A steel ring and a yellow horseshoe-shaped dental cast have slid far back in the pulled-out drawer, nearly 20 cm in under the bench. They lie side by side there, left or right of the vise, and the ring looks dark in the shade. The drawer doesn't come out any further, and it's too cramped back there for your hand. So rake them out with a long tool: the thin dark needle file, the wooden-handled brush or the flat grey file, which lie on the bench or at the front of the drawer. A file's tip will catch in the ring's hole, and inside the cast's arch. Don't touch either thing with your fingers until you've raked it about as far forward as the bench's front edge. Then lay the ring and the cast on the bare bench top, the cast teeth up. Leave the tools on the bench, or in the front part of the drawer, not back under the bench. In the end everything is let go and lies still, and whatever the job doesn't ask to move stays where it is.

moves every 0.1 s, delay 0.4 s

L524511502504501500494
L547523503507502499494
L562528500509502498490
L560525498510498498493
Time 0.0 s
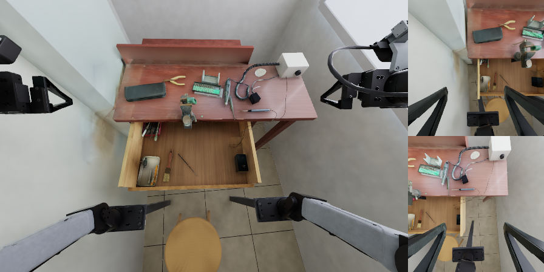C567 R588566306500587549600498504098 L410567298498588548600499506098

L557526499510495498490
L556528501510493498493
L556530502510492498490
L556529503511492499493
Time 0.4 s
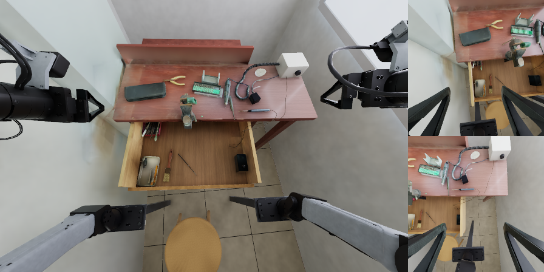C567 R588566306500587549600498504098 L431577301505583555600498493086

L555528505512492499490
L555531508512492500492
L552532509511493500489
L550531509512494500492
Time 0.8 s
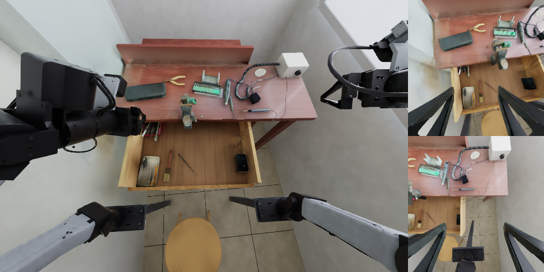C567 R588566306500587549600498504098 L456588301510576564599497488073

L549529511512495501490
L549529511512495501493
L552531514512493502491
L555532516511492501494
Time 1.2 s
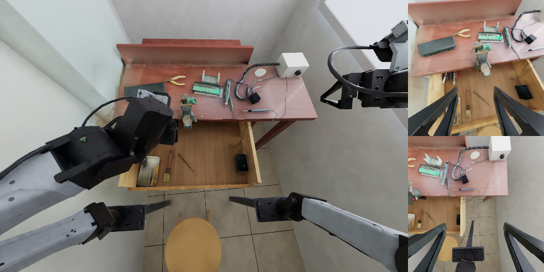C567 R588566306500587549600498504098 L479600304512568573599497487058

L559528522512490500491
L563521527514489497494
L561518529515488496492
L557519530515488497494
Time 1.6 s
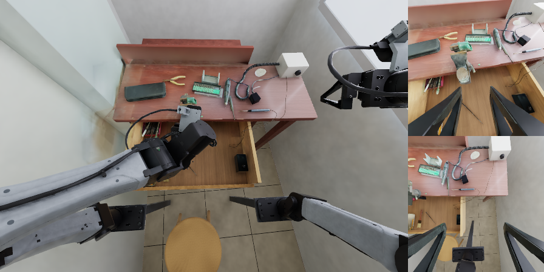C567 R588566306500587549600498504098 L498615307509561579599502487046

L550517528514489497493
L545514526513490497495
L537509522512492497495
L532506518510493497500
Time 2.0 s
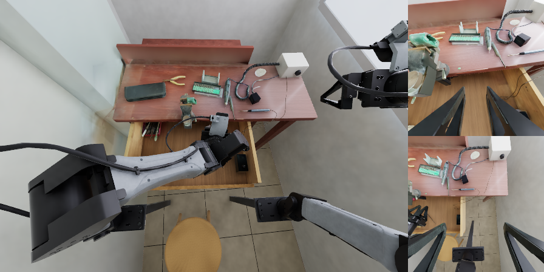C567 R588566306500587549600498504098 L520628315503552585600503494035

L525503514509494497500
L522502512508494498500
L517501508506495499500
L514501506505496499500
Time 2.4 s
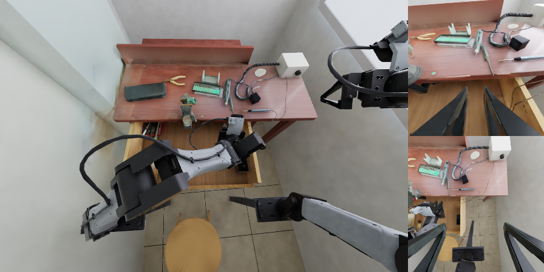C567 R588566306500587549600498504098 L533636323498544590600502501028

L509498504505496498500
L507497503504497498500
L505497502504497498500
L504496501503498499500
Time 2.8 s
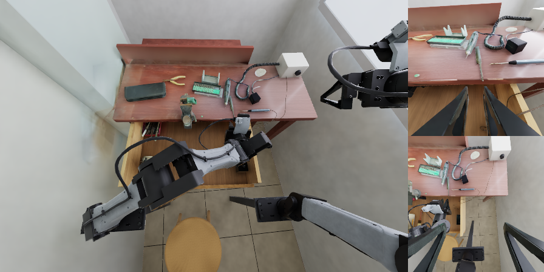C567 R588566306500587549600498504098 L539638326495540592600502504028

L503497501503498499500
L504496500503498499500
L504496500503498499500
L503497500
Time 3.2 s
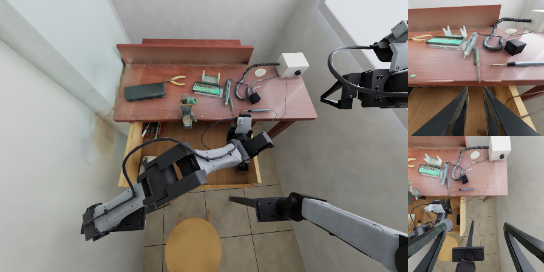C567 R588566306500587549600498504098 L540639326494538592600502505028

hold
hold
hold
hold
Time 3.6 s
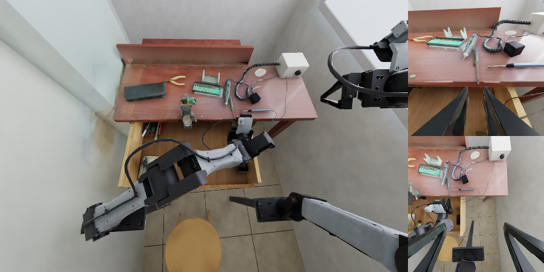C567 R588566306500587549600498504098 L541638326494537593600501506028

hold
L500503509
L500504516499499500500
L499505516
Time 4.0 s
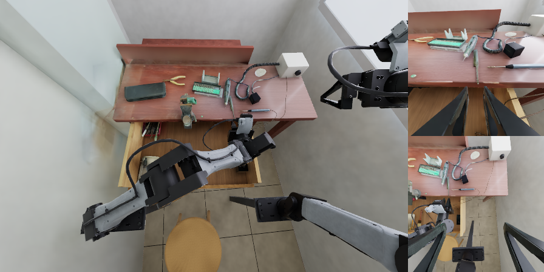C567 R588566306500587549600498504098 L541638327493536593600501507028

L497505518
L496505519
L498505517
L499505515
L501504511
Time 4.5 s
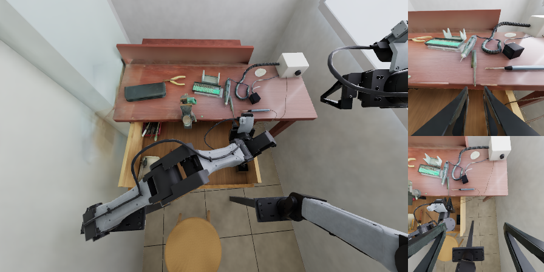C567 R588566306500587549600498504098 L542639329492535593600500508028

L500504511
L500505511
L500507512
L499507511
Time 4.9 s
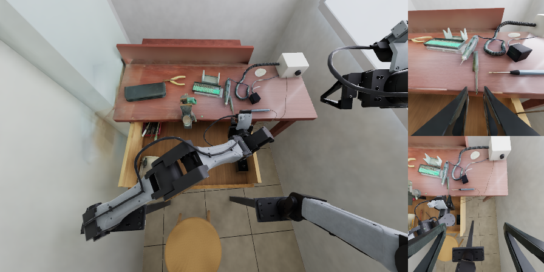C567 R588566306500587549600498504098 L541640333491535593600500509028

L499505508499501500493
L499504506498501500493
L499504505
L499504505
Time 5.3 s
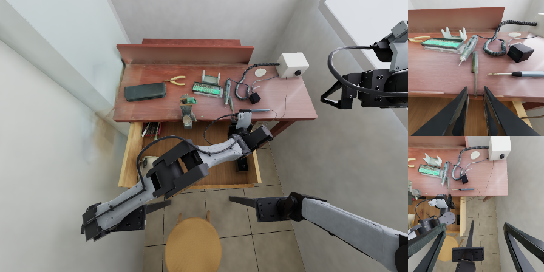C567 R588566306500587549600498504098 L541641335491535593600500509028

L499504505
L499504505
L499504503499501500493
L499504501499501501493
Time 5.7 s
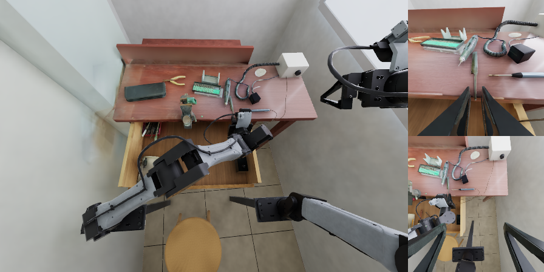C567 R588566306500587549600498504098 L541641335491535593600500509021

L500504500
L500504499
L500504499
L500504499
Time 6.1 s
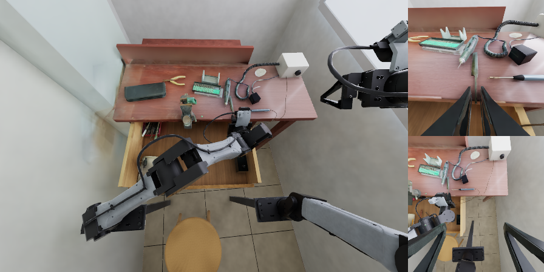C567 R588566306500587549600498504098 L541641337492536593600499509015

L500504499499501500486
L500503499499501500486
L499504498
L499503498
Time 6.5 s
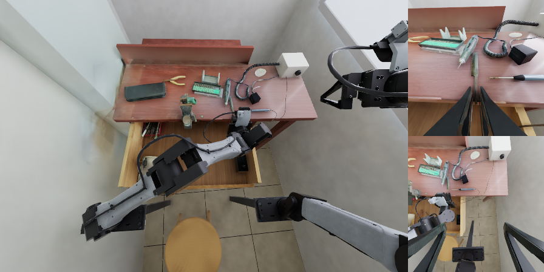C567 R588566306500587549600498504098 L541641337492536593600500509015

L499503498
L499503498
L499503499
L499503498
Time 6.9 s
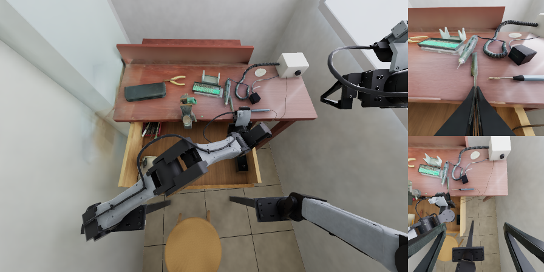C567 R588566306500587549600498504098 L541641337492536593600499509003

L499503498
L499503498
L499503499
L499503499
L500503499
L499503499
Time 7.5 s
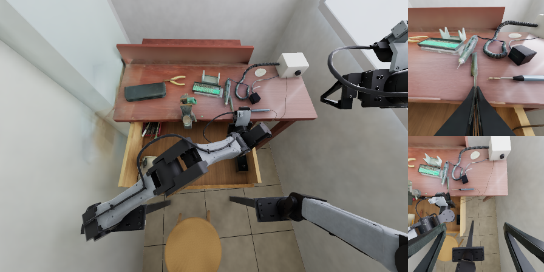C567 R588566306500587549600498504098 L541641337492536593600499509003

L500502499
L500502499
L500502500
hold
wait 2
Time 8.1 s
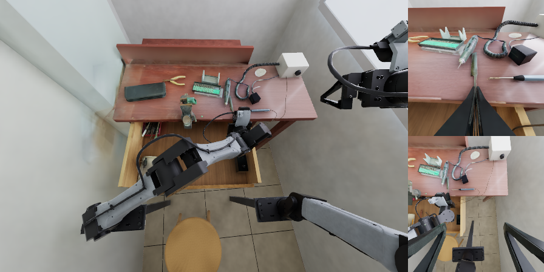C567 R588566306500587549600498504098 L541641337492536593600499509003

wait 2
L500497499503500500498
L500491498506500501498
L500480496507500502498
L499469494507500503498
L498460492508500502498
L500450491510499501498
L499450473509500499498
L497449456508500497498
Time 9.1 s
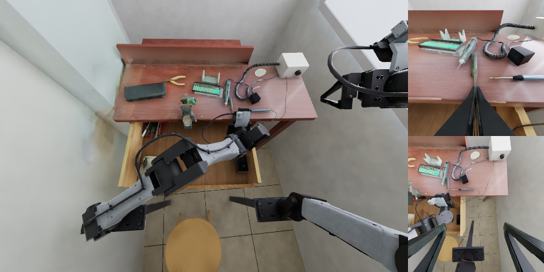C567 R588566306500587549600498504098 L540641336494533594600500507003

L497450441508500494498
L497450437509499491498
L495450437509498488498
L494450440509496486498
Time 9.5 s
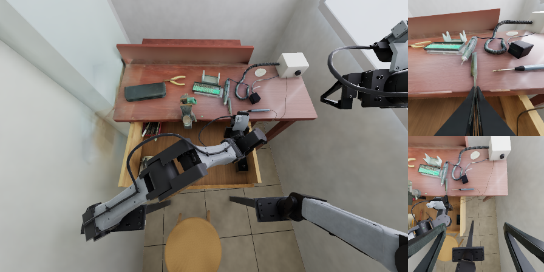C567 R588566306500587549600498504098 L537641328496533594600508501003

L488456449508495485498
L484462457506495483498
L471475475502495484498
L464485488498495484498
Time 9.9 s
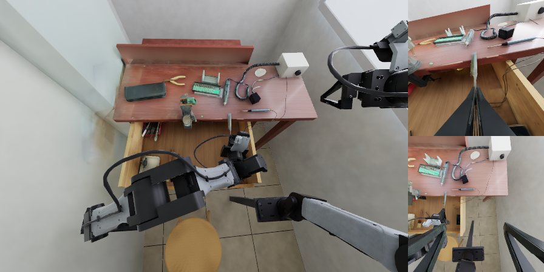C567 R588566306500587549600498504098 L534641304501535593599514493003

L464492496495496484498
L468497501493497484498
L474496504494498485498
L480495505495499487498
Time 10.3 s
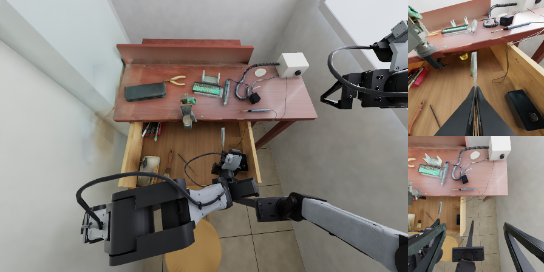C567 R588566306500587549600498504098 L521645290502541591599514491003

L489490506498499489498
L496486507500499489498
L504480509502498489498
L509476510504498490498
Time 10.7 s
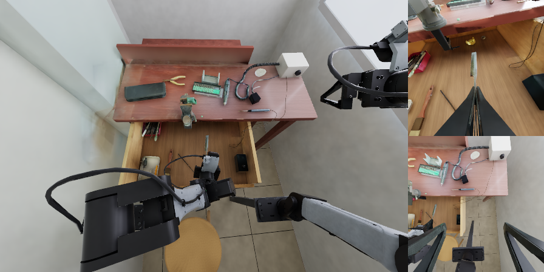C567 R588566306500587549600498504098 L504655287503554584599509490003

L515471512506498490498
L518468513508497490498
L519467514509497490498
L519466514509497490498
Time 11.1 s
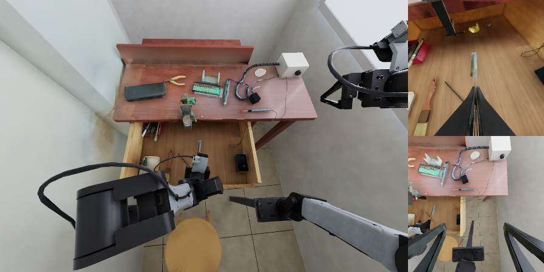C567 R588566306500587549600498504098 L497660285504561579599508489003

L519466514509497490498
L518466514510497490498
L516471513509497491498
L510479511507497495498
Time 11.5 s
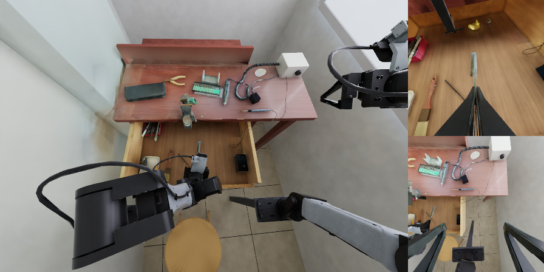C567 R588566306500587549600498504098 L497661285505562578599508488003

L505487507505497498498
L503493504503498499498
L501497502
hold
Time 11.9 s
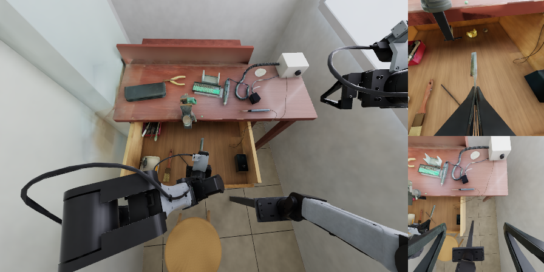C567 R588566306500587549600498504098 L501655288508557581599500490003

hold
hold
hold
L499503501500504506498
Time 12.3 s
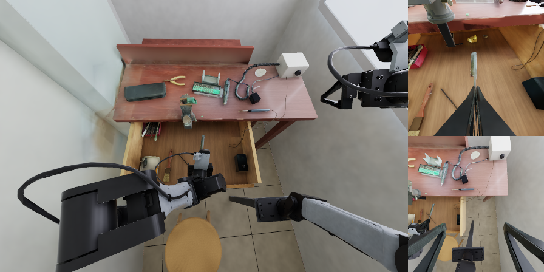C567 R588566306500587549600498504098 L502653289507555583600500491003

L497505503500507512498
L495507505500509517498
L495509505500511520498
L495511505500512521498
L495512504500512522498
L495515504499513524498
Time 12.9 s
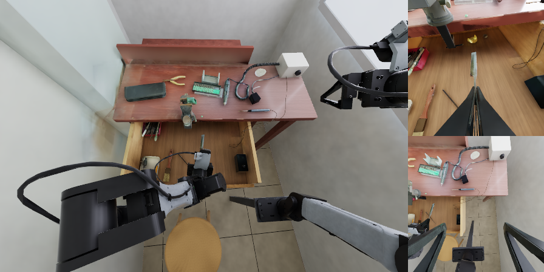C567 R588566306500587549600498504098 L501653290506555583599508488003

L494517504499513524498
L493518505499513525498
L493519504498513525498
L494518505498512525498
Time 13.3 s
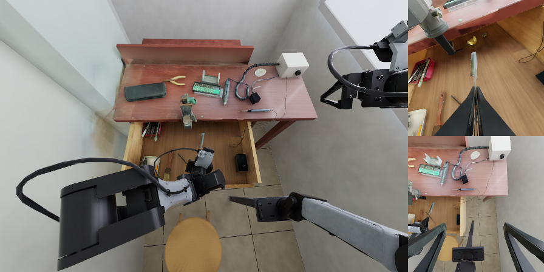C567 R588566306500587549600498504098 L500652292505554584594526478003

L495517505498513525498
L494517506498513525498
L493518506498513526498
L494517507498512525498
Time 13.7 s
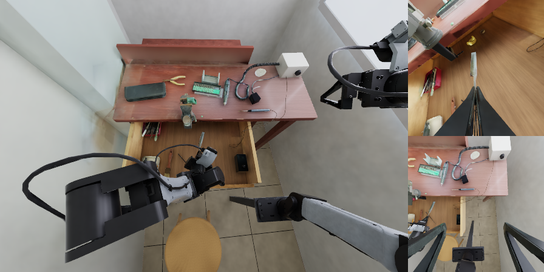C567 R588566306500587549600498504098 L499653295502554584584545469003

L495516507499512524498
L498519515499509524498
L501522522500506525498
L503524532501502525498
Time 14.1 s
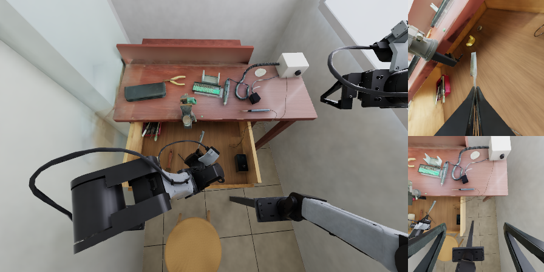C567 R588566306500587549600498504098 L498655298499555584568562460003

L503525537502499526498
L504525541502498525498
L504524542503497525498
L501523541503498521498
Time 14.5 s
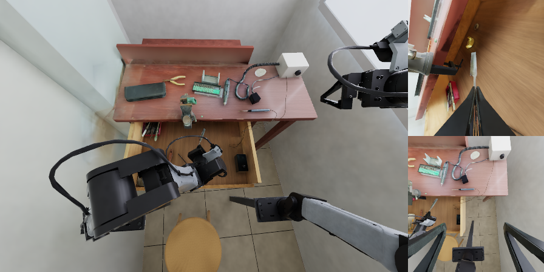C567 R588566306500587549600498504098 L500657305493553585551575458003

L497524539504499518498
L492524536504500514498
L491526534503500513498
L491526527501501512498
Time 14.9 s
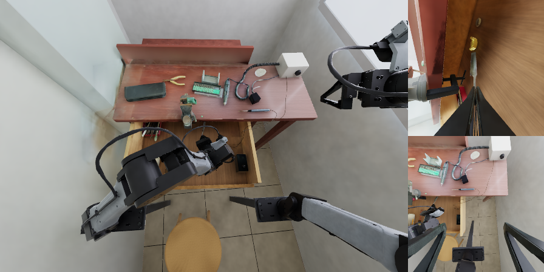C567 R588566306500587549600498504098 L504661321480546586536585463003

L493526522501501510498
L494525515500502508498
L495524510500502507498
L495523504499501507498
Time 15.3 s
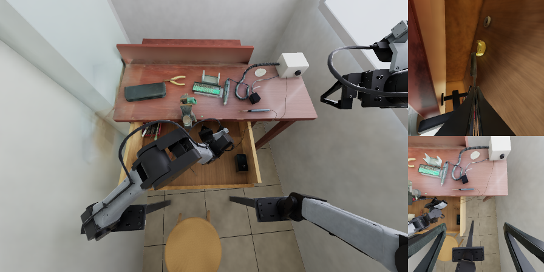C567 R588566306500587549600498504098 L503664335475538589531590470003

L495522501498501506498
L494520500498501504498
L495519499498501503498
L494519498498500502498
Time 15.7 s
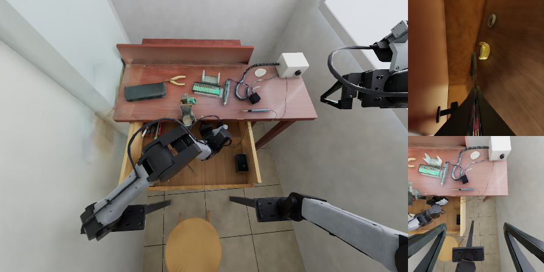C567 R588566306500587549600498504098 L503666340474534591527592473003

L494519498497500502498
L494519498
L495519498
L495517497
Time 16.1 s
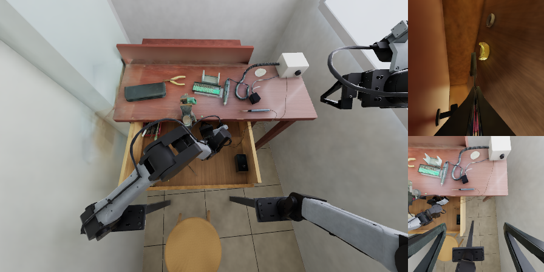C567 R588566306500587549600498504098 L504666340474533591525593473003

L498512497
L501505498
L502502499
L502501499
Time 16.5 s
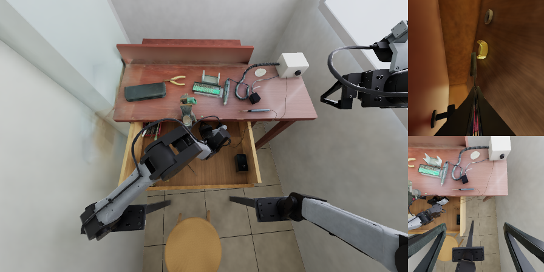C567 R588566306500587549600498504098 L502669340473534590524593472003

L502501499
L502501499
L502501499
hold
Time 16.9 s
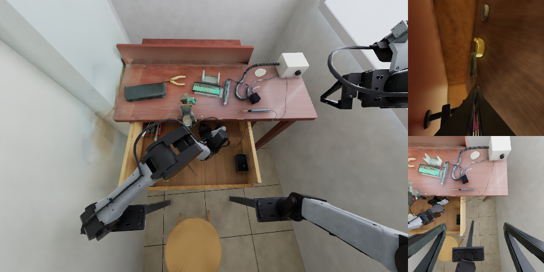C567 R588566306500587549600498504098 L501670340473534590524593472003

hold
hold
hold
L506501500
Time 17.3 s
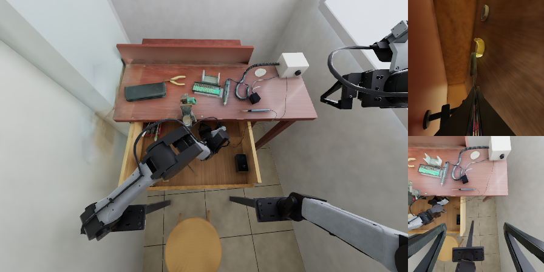C567 R588566306500587549600498504098 L502670340473534590524593472003

L510501500501500500498
L507502504500501499498
L503503505
L500503508498502500498
L498503511498503500498
L497503509498502501498
L496503506
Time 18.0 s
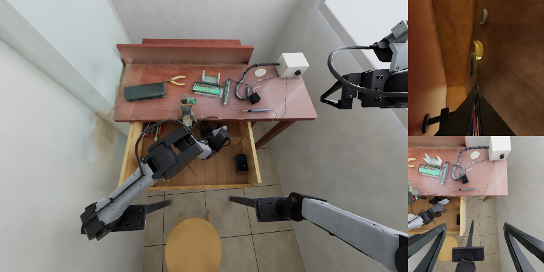C567 R588566306500587549600498504098 L504671341474535590525592471003

L497502501
L497502498499501501498
L497501495
L497501491497501501498
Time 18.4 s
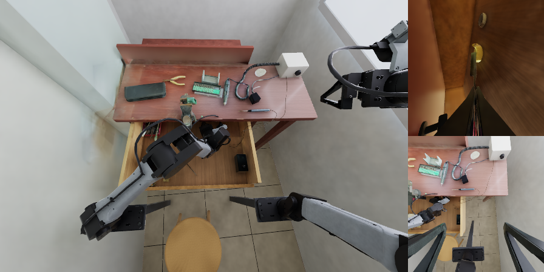C567 R588566306500587549600498504098 L504671343477537590525592469003

L497499487496501501498
L495498484495500500498
L496496480493501500498
L498495478492501499498
L500494476491502498498
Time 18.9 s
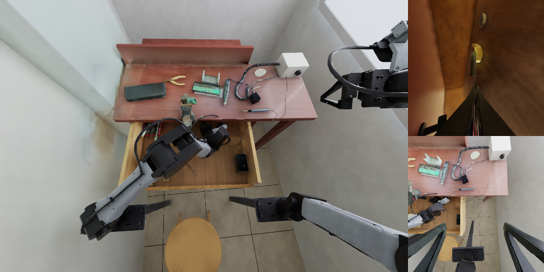C567 R588566306500587549600498504098 L504671343476538590526591469003

L501493474491502496498
L502493472488502495498
L504492471486503494498
L505491470485502492498
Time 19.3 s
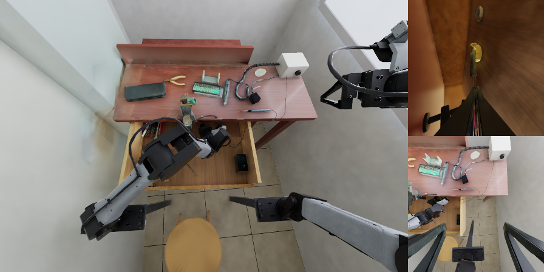C567 R588566306500587549600498504098 L502670338474543586525589463003

L505492467485502491498
L502492463484501490498
L499491460484499490498
L495491457485499490498
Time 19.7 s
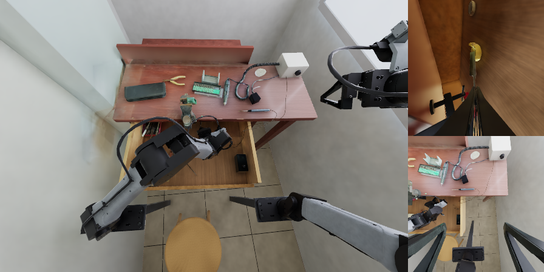C567 R588566306500587549600498504098 L500667330473554580525584452003

L492492455487498490498
L489493453490499491498
L487492453492499492498
L489493455494500494498
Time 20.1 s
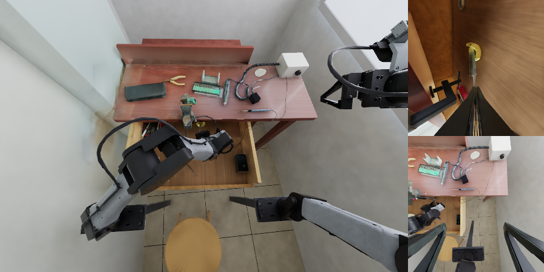C567 R588566306500587549600498504098 L498664320475567570530574440003

L493493458495500495498
L497494465496500496498
L500494470497500496498
L500494478498499496498
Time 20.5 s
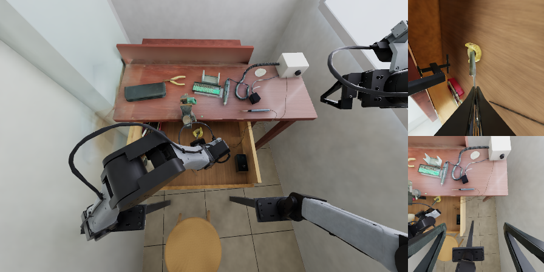C567 R588566306500587548600498504098 L494663305477574564534567434003

L499494484498500497498
L499494489499500497498
L498494492
L498494493
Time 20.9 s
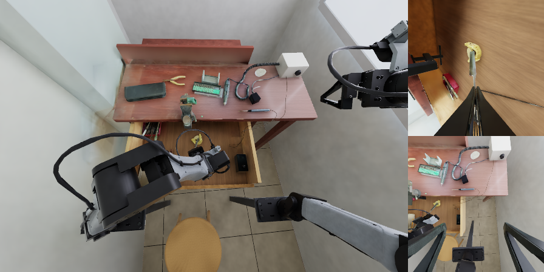C567 R588566306500587548600498504098 L494663297479575562535565433003

L498494494
L498494494
L498494494
L499495496
